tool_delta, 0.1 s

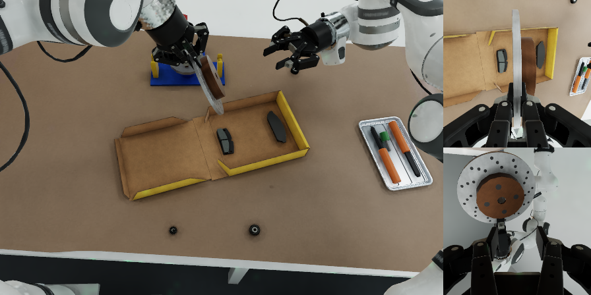R 151 582 582, -84 0 -54, 54 0 -84, 49. L -39 538 515, 39 91 13, 88 -41 24, 10. Camera 837, 3 87 49, 100 -4 0

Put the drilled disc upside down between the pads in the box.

R500501500500500500501 L492531494520498508491
